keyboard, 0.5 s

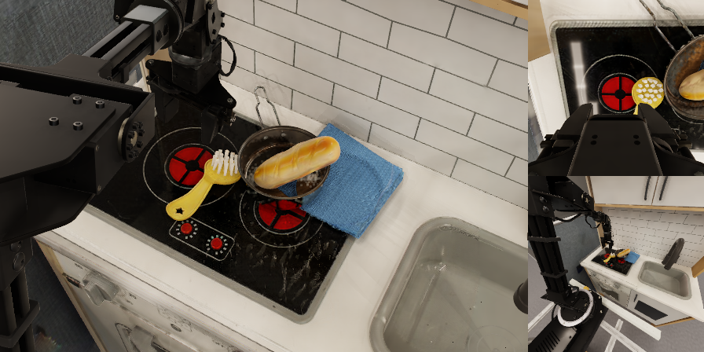R -76 530 430, -8 100 -2, 86 6 -50, 45. Camera 598, 0 83 56, 100 0 0

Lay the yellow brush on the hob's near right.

> d1 f12 s28 i2 e5 l2 x1
